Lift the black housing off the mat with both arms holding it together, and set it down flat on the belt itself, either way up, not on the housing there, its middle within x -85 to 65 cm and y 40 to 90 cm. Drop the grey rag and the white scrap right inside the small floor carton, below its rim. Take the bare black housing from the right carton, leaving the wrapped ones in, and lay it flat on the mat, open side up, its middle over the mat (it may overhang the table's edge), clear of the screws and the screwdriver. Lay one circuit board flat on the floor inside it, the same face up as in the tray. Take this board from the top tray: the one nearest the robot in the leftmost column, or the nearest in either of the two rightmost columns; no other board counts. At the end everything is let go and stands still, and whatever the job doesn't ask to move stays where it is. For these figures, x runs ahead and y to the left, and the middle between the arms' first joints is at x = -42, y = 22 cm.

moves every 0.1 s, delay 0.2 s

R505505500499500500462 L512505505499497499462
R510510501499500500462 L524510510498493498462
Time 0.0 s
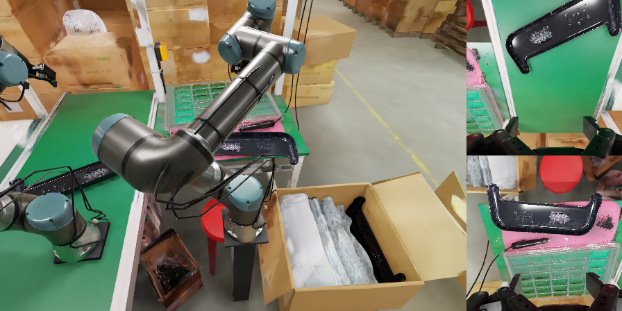C544 R520614477495588547401501488088 L337612453495586551401502487088

R519518501498501501462 L545520518496487497462
R526525502497501501490 L562528525494482496490
R534532503496501502472 L576534531492478495470
R540538503495501502488 L585538534491476495486
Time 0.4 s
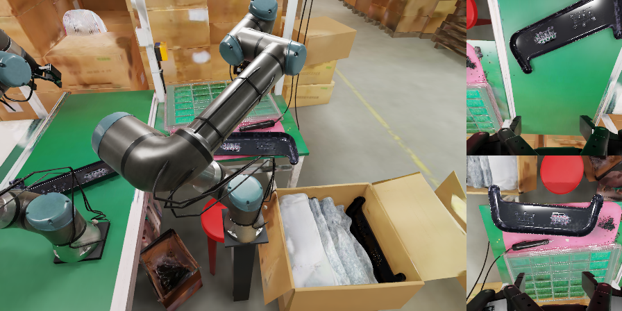C544 R522616477495589546401501489071 L342614455494587549402503482072

R545542504494502502500 L590539536491474495500
R547544504494502502500 L593539537491474494500
R549546504494502502500 L594540537491473494500
R549546503494502503500 L594540537491473494500
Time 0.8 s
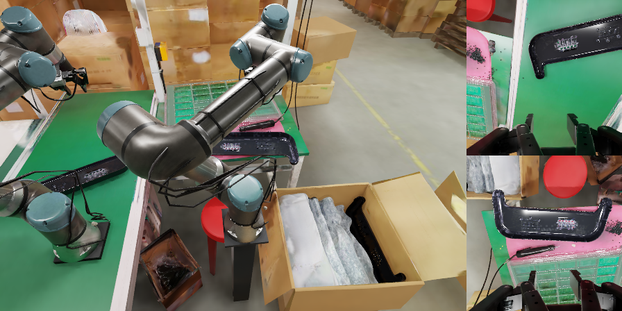C544 R531624478494590543401499490050 L361623463489591541407506463050

R550547503494502503500 L595541537491473494500
R550547503494502503500 L595541537491473494500
R550547503494502502500 L595541537491473494500
R550547503494501502500 L595541537491473494500
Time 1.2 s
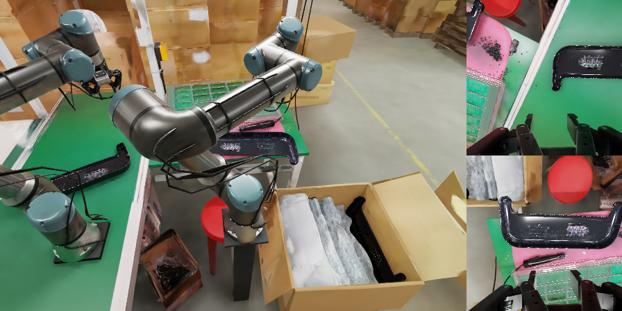C544 R542635479493592538400496492050 L383632473486594531418507443050

R550547503494501502500 L595542537491473494500
R549547503494501502500 L595542537491473494500
R549547503494502502500 L595542538491473494500
R549547503494502502500 L596542538491473494500
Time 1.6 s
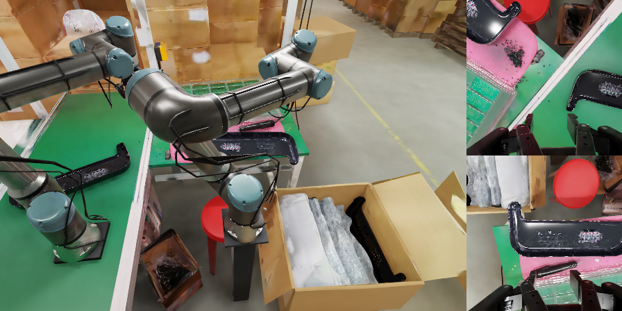C544 R554646480492594534400494493050 L406642482485597520434505425050

R549548503494502503500 L596542538491473494500
R548549504494502503500 L596542538491473494500
R546551504494502503500 L595542538491473494500
R544552505494501502500 L595542537491473494500
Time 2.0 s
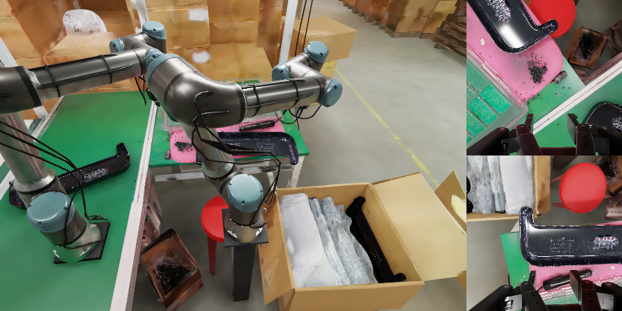C544 R566657481491595529400492495050 L428652492487599510452502412050

R540554506495501502500 L595543537491473494500
R536556508495501501500 L595544537491474494500
R529559509496501501500 L591551534491475494500
R524562510496501501500 L587558532491476494500
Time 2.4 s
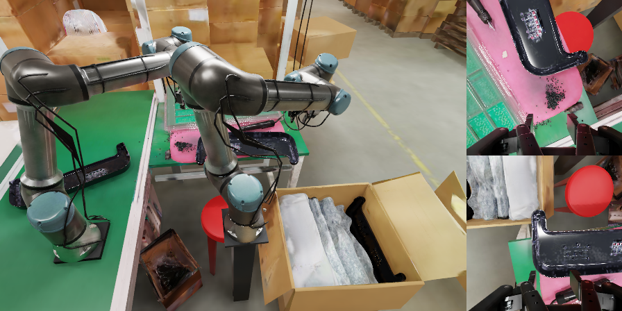C544 R575668482489596525401489496050 L448661500490600501471498404050

R516560510497501501500 L574570525492479495500
R510558510 L563580519494482496500
R504550509 L544578511496487497500
R500542508 L529574504497492498500
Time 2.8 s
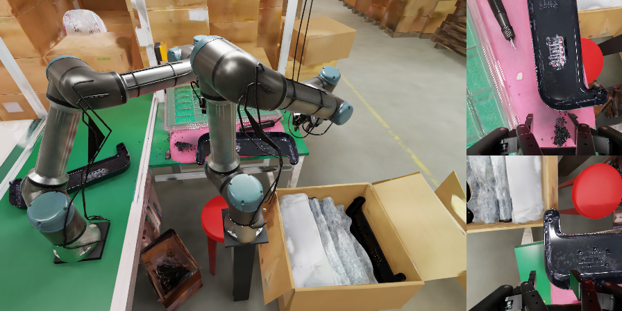C544 R582684484488597521401489498050 L472675509497600491493491401050

R499529505 L517553501499495499500
R499519503 L509536499
R499510502 L504521498
R499505501 L502511499
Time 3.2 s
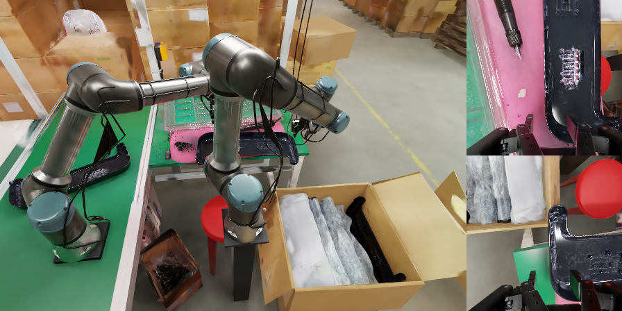C544 R583695486488597520401488498050 L480692512500599489501489401050

R500503501 L501506499
L501503499
hold
hold
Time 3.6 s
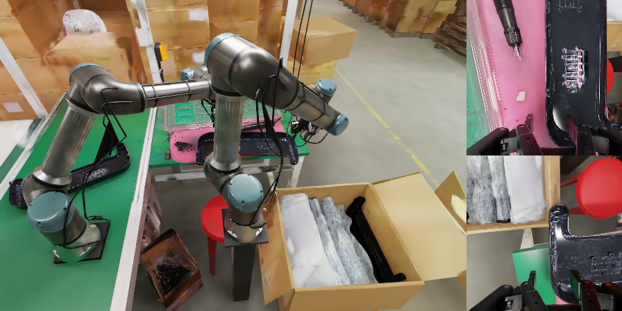C544 R583696487488597520401488498050 L481696511500599489502489401050

hold
hold
hold
hold
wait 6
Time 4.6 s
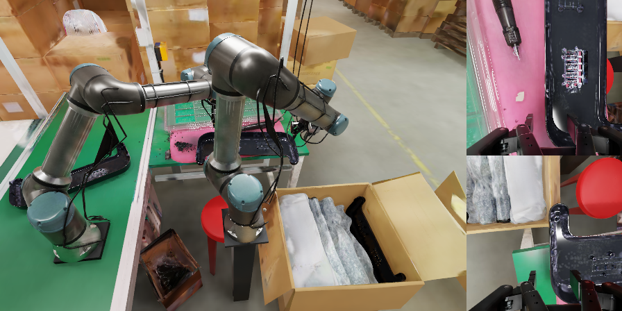C544 R583697487488597520401488498050 L481696511500599489502489401050

R498510503 L500511500
R497521506 L500522500500501500500
R495536509 L500538498
R493549511 L500552496
R493548510 L499552495
R494545509 L500548495
R495532506 L499535495
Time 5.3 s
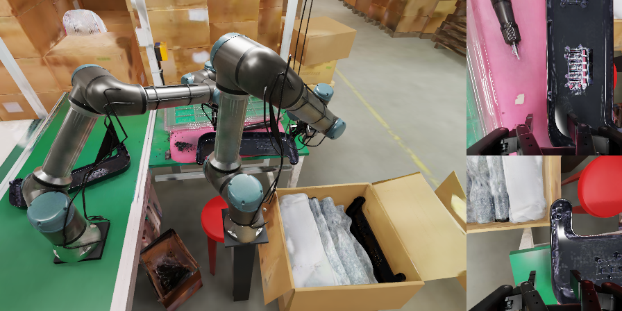C544 R582704489488597520401488498050 L481703511500599489501489401050

R497521504 L499524496
R498512502 L499515497
R499507501 L499509498
R499504500 L500506498
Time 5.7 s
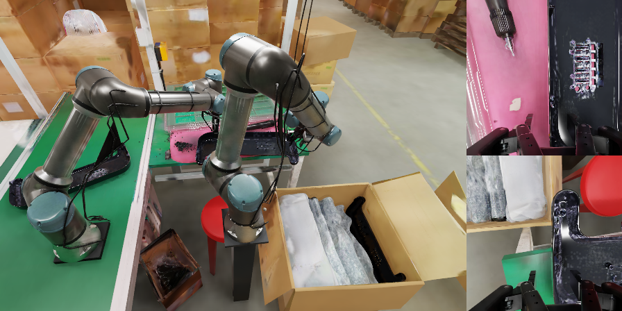C544 R581712490488597521401488498050 L481711510500599489501489401050

R499503500 L500505499
R499502500 L500503499
hold
hold
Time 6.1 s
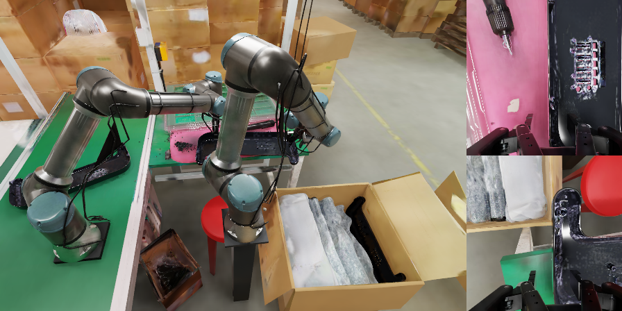C544 R581713491488597520401488498050 L481713510500599489501489401050

hold
R500500500500501500460 L500499500500500500460
R500500500500501500460 L500499500500500500460
R500500500500501500460 L500499500500500500460
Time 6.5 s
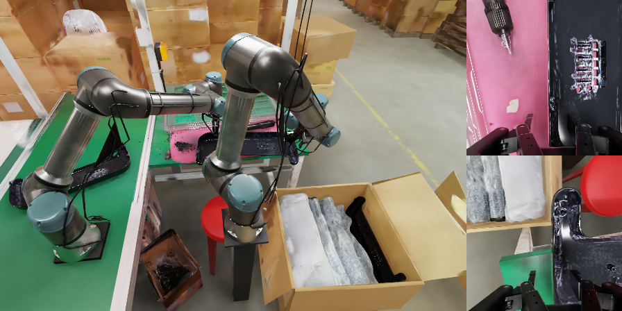C544 R581714491488597520401488498050 L481713510499599489501489401050

hold
R500500500500500500460 L500500500500500500460
R500500500500500500475 L500500500500500500473
R500500500500500500490 L500500501500500499489
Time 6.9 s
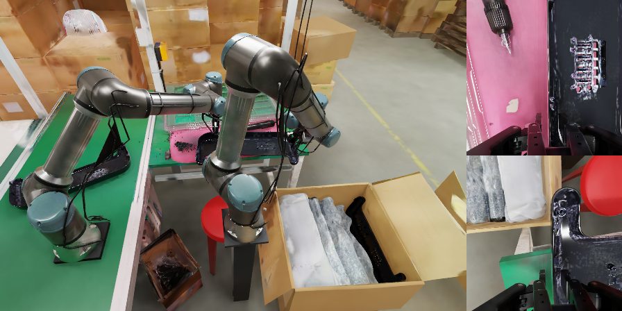C544 R581714490488597520401488499017 L481714510499599488501489401019

R500500500500500500490 L500500501500500499490
R500500500500500500495 L500500501500500499493
L500500500500500500495
L500500500500500500495
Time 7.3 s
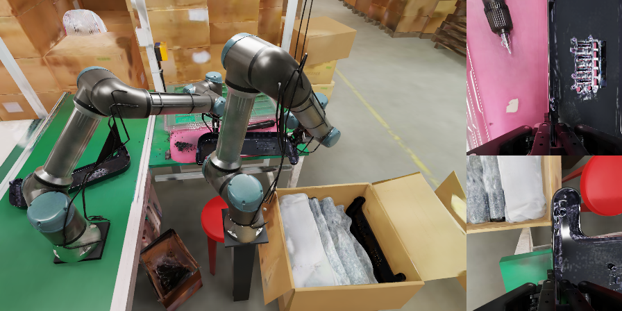C544 R581714490488597520401488499004 L481714510500599488501488401005

L500500500500500500495
hold
R500489500 L500488500
R500478500 L500477500
R491457502 L491456502
R482438505 L482437504
R458441510 L458440509
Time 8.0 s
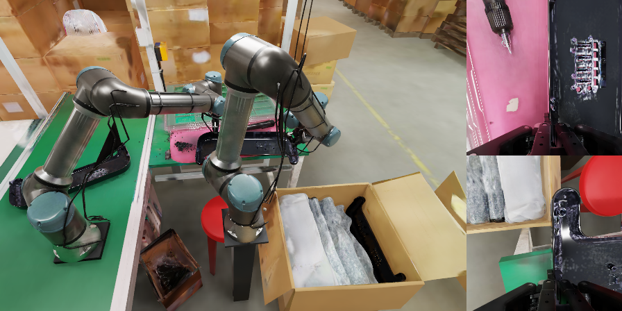C544 R580712490488597520401488499004 L481712510500599488501488401005

R437448514 L437447513
R419462518 L419462516
R407474519 L406474518
R400483520 L400482519
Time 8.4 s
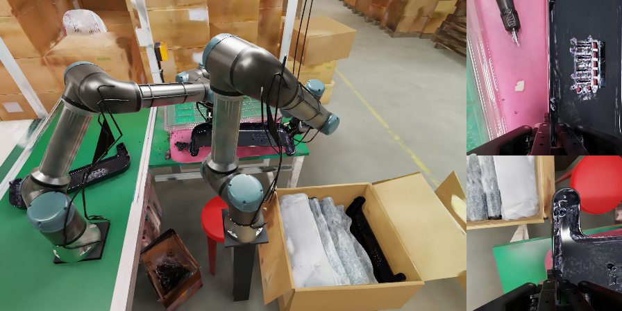C544 R572699492488597520401488499004 L472699512500599488501488401004

R397488520500499500496 L397487519
R396491521 L396491520
R395493521 L395493519
R395495521 L394495520
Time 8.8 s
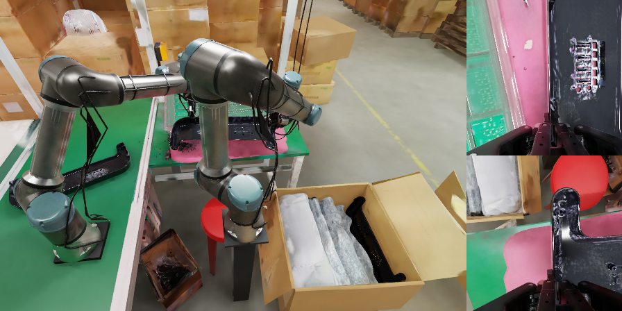C544 R549694497488597520401488499004 L449694516500599488501488401004

R395497521 L394497520
R395498521 L394498520500499500496
R394499521 L394499520
R395500522 L394499520
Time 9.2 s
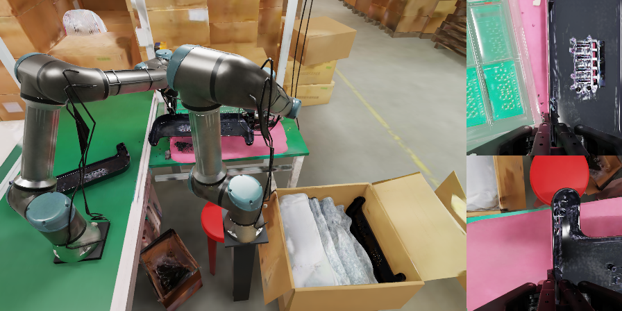C544 R523693502488597520401488498004 L424692521500599488501488401004

R394499522 L394499520
R394499522 L394499520
R394499522500499500496 L394499520
R394500522 L394499519
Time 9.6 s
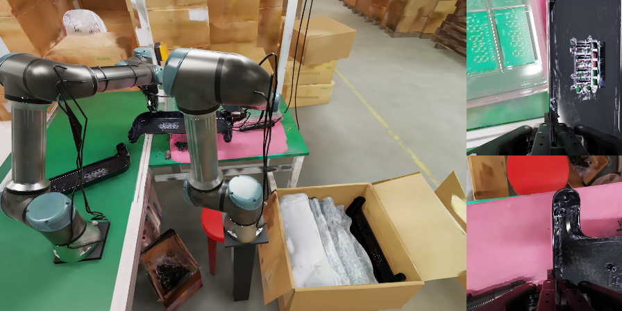C544 R501693506488597520401488498004 L401692525500599488502488401004

R395500522 L394498520
R394500522 L394499520
R394500522 L394500520
R394500522 L393500520
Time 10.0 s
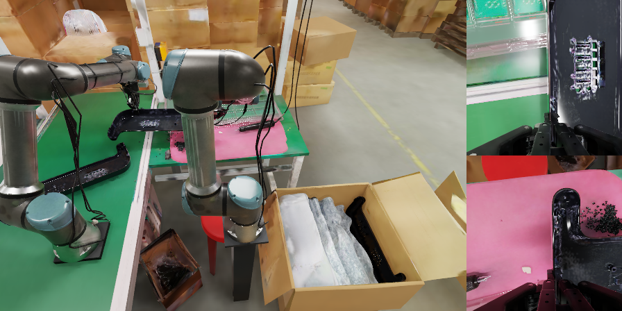C544 R473692512488597520401488497004 L373692530500599488502488401004

R394500522 L393500520500499500496
R394500522 L393500520
R394500522 L393500520
R394502521 L393502520
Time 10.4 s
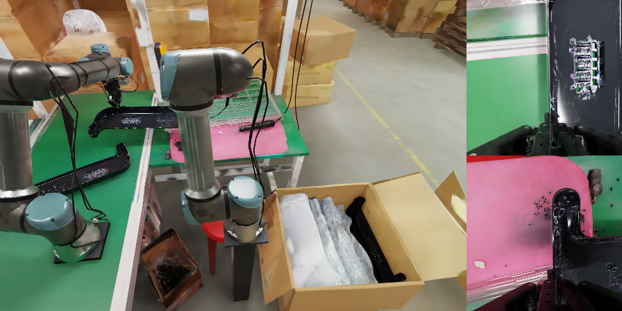C544 R447692517488597520401488497004 L347692534500599488502488401004

R394503521500499499496 L393503520
R394505521 L394505520
R394507521 L394507520
R395509521 L394509520
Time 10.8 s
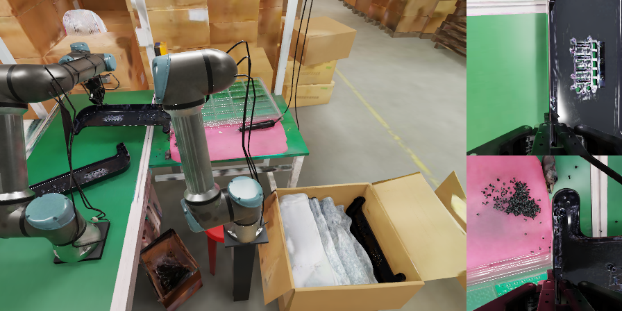C544 R422693522488597520401488497004 L322692539500599489503489401004

R395511521 L394510520
R397518521 L396517519
R400524520 L399524518500499500496
R421536516 L420535514
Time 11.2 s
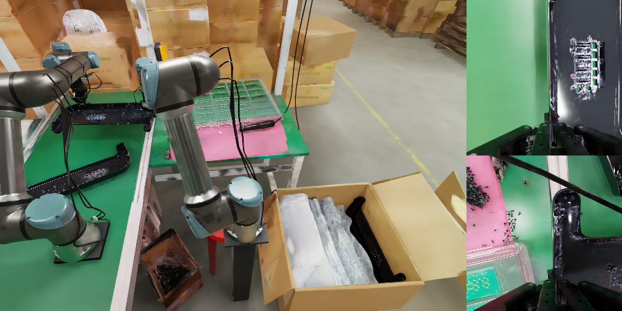C544 R396694527488597520401489496004 L296694544500599489503489401004

R442545511 L441545510
R464538507 L463538506
R480528504 L479528503
R490516502 L489516502
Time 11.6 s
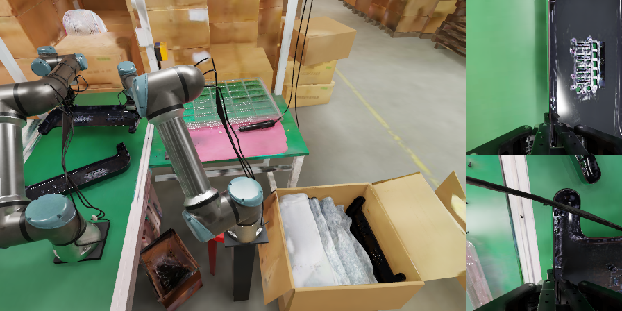C544 R376702531488597520401489496004 L276701547501599489504489401004

R495508501 L495508501
R498504501 L497504500
R499502501 L499502500
hold
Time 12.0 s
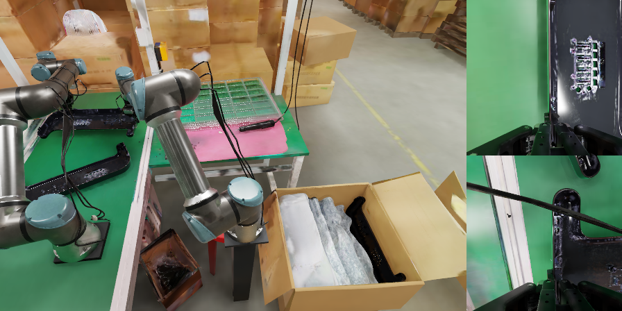C544 R373707531488597520401489496004 L272707548501599489504489401004

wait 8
R501506500 L500507500
R501513500 L500514500
R500519500 L500519500
R500523500 L500523500
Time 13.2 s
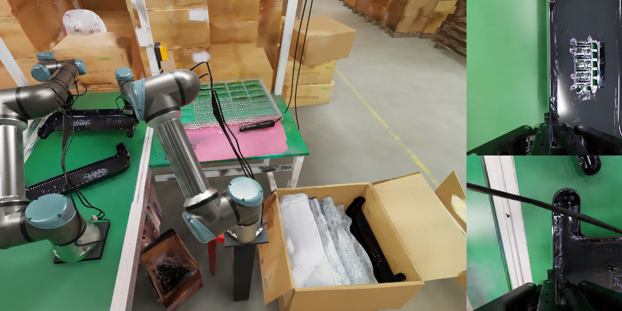C544 R372708531488597520401489496004 L272707548501599489504489401004

R500524500 L500523500
R500522500 L500520500
R500517500 L500515500
R500512500 L500510500
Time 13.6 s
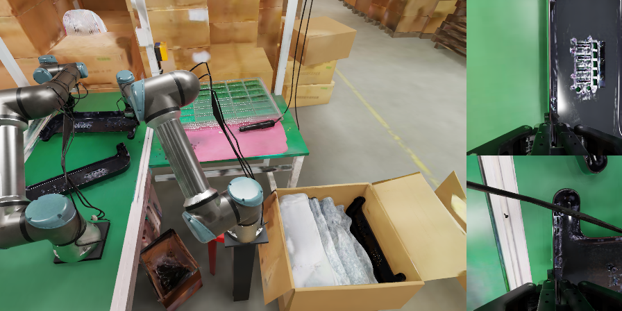C544 R372712531488597520401489496004 L272712548501599489504489401004

R500509500 L500506500
R500506500 L500504500
R500505500 L500502500
R500503500
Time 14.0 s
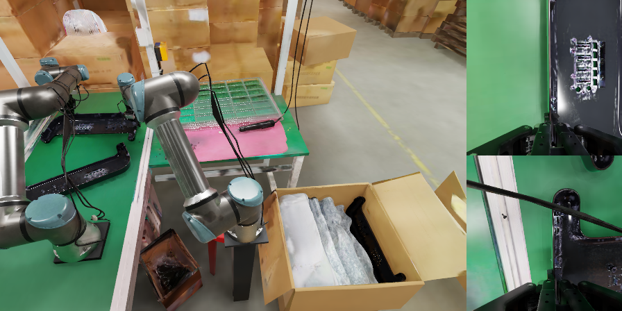C544 R372714532488597520401489496004 L272714548500599489504489401004

hold
hold
hold
hold
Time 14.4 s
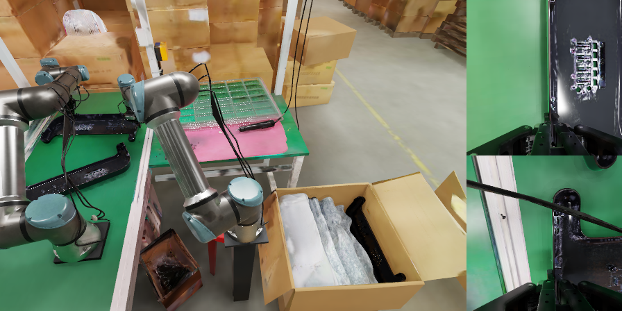C544 R372716531488597520401489496004 L272715548500599489504489401004

hold
R500499500500500500540 L500499500500500500540
R500498500501500500540 L500499500500500500540
R501488499501500500540 L500489500500500500540
R501477498501500500540 L500478501500500500540
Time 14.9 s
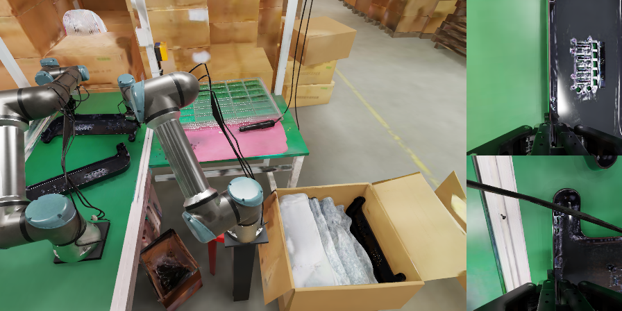C544 R372716531488597520401489496004 L272715548500599488504488401004

R503453497500500500538 L500454502500500500540
R505431495500499500522 L501433502500501500536
R528427497498497499507 L519424493501507500520
R551428500496494497506 L537424483502513500518
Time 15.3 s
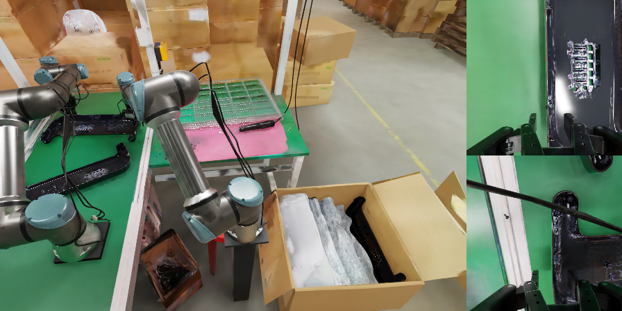C544 R373713531489597520401489496044 L272713548501599488504488401042

R577450504493491496500 L559442469502521499515
R597471506491489494500 L576461458502526499506
R609488508490488493500 L586477451502530498500
R615499509490487493500 L592488447503532498500
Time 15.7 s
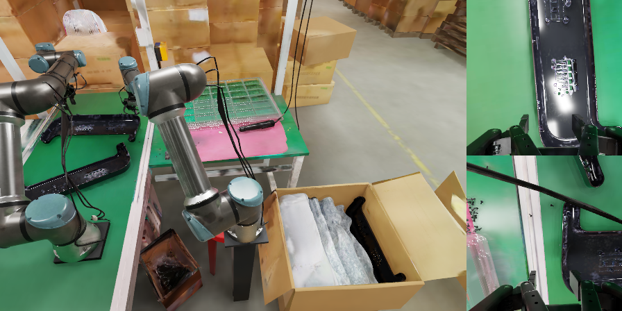C544 R383695531490598517401491492050 L280694545500599489495489401062

R618505507490488493500 L595494444503533498500
R620509505491488494500 L597497443503534498500
R620511500492490494500 L597498443503534498500
R620513496493491495500 L598498443503534498500
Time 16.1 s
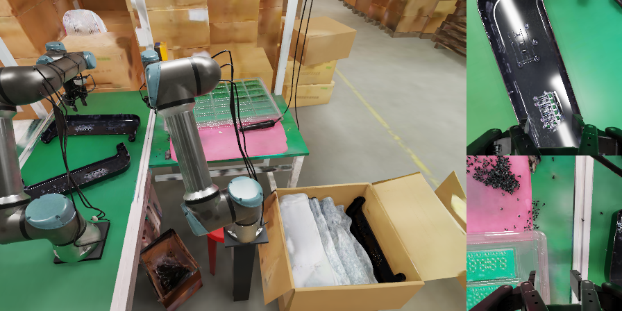C544 R410694534495600508402497483050 L302690533499600490469491405062

R618515491495494496500 L597498443503534498500
R616517487496495498500 L597498443503534498500
R601516485498497499500 L597499443503534498500
R587514485 L597499443503535498500
